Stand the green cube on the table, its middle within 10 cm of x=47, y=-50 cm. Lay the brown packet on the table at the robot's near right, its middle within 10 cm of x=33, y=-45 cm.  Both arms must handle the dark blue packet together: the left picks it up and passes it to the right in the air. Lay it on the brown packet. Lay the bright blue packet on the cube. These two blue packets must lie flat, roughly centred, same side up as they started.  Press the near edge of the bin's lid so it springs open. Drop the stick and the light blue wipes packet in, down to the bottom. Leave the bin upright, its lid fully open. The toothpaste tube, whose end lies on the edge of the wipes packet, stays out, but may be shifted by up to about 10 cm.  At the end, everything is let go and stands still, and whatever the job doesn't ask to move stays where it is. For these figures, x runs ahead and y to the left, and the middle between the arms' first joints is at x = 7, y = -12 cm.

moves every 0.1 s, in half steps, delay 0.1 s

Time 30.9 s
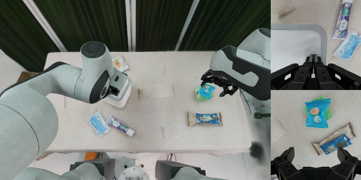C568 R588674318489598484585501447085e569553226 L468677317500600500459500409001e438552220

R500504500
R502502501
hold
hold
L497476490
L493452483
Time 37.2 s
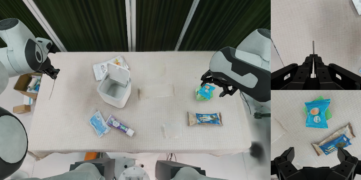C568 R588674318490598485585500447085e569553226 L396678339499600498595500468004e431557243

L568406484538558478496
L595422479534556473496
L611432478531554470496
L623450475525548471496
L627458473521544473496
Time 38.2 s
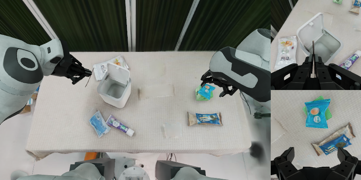C568 R588674318490598485585500447085e569553226 L449647327556581520534500406004e433554204

L608518479505534472496
L561570490502520484496
L522592501500508493496
L497582505
L503556500
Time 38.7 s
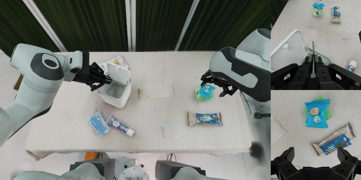C568 R588674318490598485585500447085e569553226 L470659322573568507511499401004e432553215

L502520504
L500504503
hold
hold
hold
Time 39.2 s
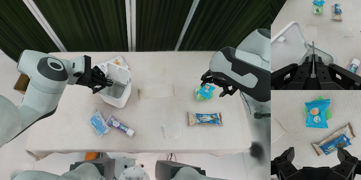C568 R588674318490598485585500447085e569553226 L470663323573568508511500401004e433553220

hold
hold
L500500500500500500526
L500500500500500500526
L477484494500502500540
L456468489500506500533
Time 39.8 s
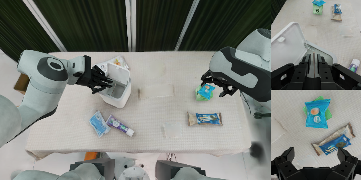C568 R588674318490598485585500447085e569553226 L470663322573568507510500401018e433553221

L428486456500534497537
L422520427500560497529
L420556416495574497529
L427558424498574499521
L433560421497576498522
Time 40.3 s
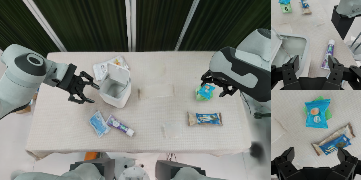C568 R588674318490598485585500447085e569553226 L453667307570566475467500406062e432553229

L429566420498574496513
L447596440497562498515
L465620463498548499510
L497630493500526500506
L512622514498510499500
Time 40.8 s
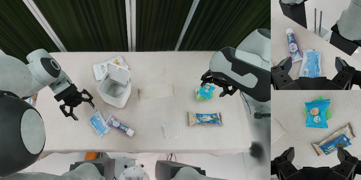C568 R588674318490598485585500447085e569553226 L440690291548564440422500437084e436560252

L514584522
L511558515
L506522509
L500504503
hold
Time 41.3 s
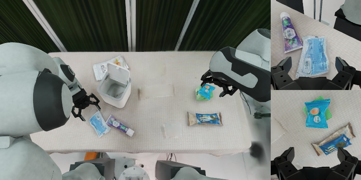C568 R588674318490598485585500447085e569553226 L442707294547564439421500439085e439569269

hold
hold
hold
L512518486
L520534475
L526550470
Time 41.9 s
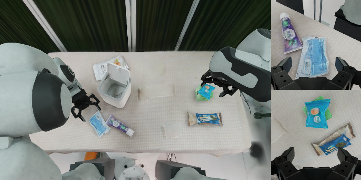C568 R588674318490598485585500447085e569553226 L443708293547564439420500439085e439569268

L523552475
L514538490
L506528499
L499512504502500501483
L500502503502500501483
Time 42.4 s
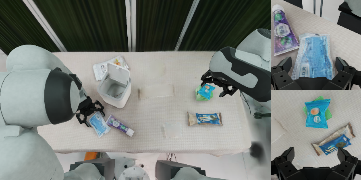C568 R588674318490598485585500447085e569553226 L447718288547564439420500439083e441573273

L500500503502500501486
L501498498500500500492
L501498498500500500492
L501498498500500500492
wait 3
L493474495
L487448491500500503490
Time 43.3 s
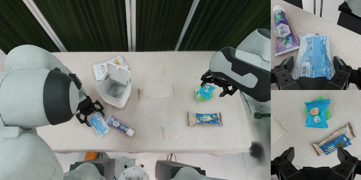C568 R588674318490598485585500447085e569553226 L447717288546564439420500440076e441571270

L489406492515510510490
L495384497526520518490
L507370500533524523490
L504370498534524521490
L496374502536526518490
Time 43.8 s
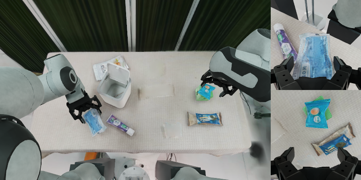C568 R588674318490598485585500447085e569553226 L446694288532577445413500450076e437556243

L502372501536526518490
L514376518542528517490
L525384535549532517490
L543410560554536514490
L553434577558536512490
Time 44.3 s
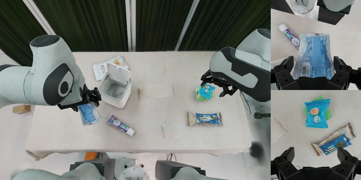C568 R588674318490598485585500447085e569553226 L449658295505598480402501479076e428556197

L565470598557536506490
L570486606555536502490
L569498603548532497490
L564500597545528495490
L545502571532520496490
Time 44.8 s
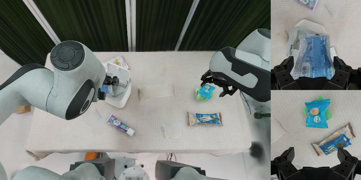C568 R588674318490598485585500447085e569553226 L466650320504596529401500512076e427557194

L531502549522514496490
L511500523508508499490
L504498508
hold
hold
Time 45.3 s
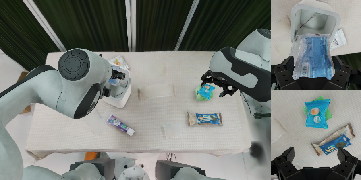C568 R588674318490598485585500447085e569553226 L472650328509591541402500521076e428555200

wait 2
L500524497
L499548492
L499578484
L496584482
L495566487
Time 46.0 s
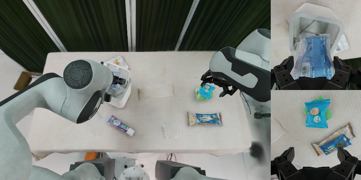C568 R588674318490598485585500447085e569553226 L472661325509591540402501521076e430554203

L497548490
L498520499502498501514
L500506500502498501509
L499496502502500501509
hold
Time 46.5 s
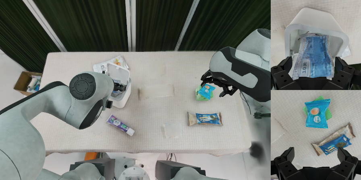C568 R588674318490598485585500447085e569553226 L471669324509591541402500521084e433553208

hold
hold
hold
L496480495
L496458488
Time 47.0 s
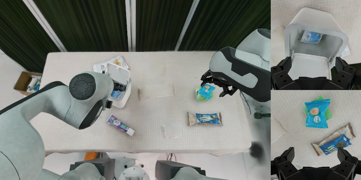C568 R588674318490598485585500447085e569553226 L471669323509591541402500521085e432554206

L495422479493500500500
L499406474486500502500
L500402483478500504500
L501410488472500505500
L502438494476500503500
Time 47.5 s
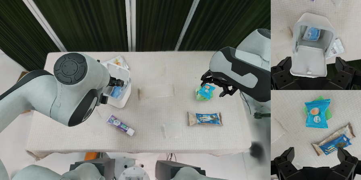C568 R588674318490598485585500447085e569553226 L469648319506595532402499520085e424558193

L502454497483500503500
L505486496492500501500
L506498499
L504502501
L504502501
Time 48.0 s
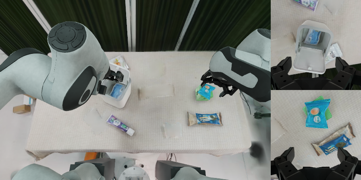C568 R588674318490598485585500447085e569553226 L469641318504598522402499520085e424558195

hold
hold
hold
hold
hold
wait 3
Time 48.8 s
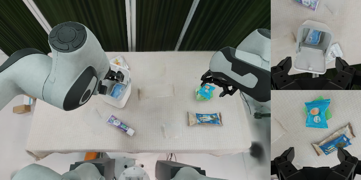C568 R588674318490598485585500447085e569553226 L470641318504597522402500520085e424557195

hold
hold
hold
hold
hold
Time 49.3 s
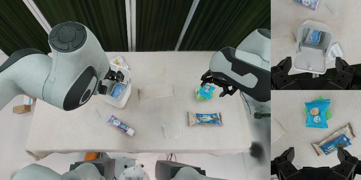C568 R588674318490598485585500447085e569553226 L470641318504597522402500520085e424557195

hold
hold
hold
hold
hold
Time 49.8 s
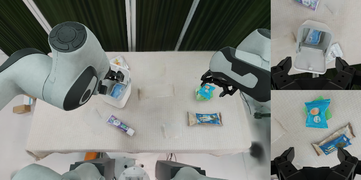C568 R588674318490598485585500447085e569553226 L470641318504597522402500520085e424557195

done
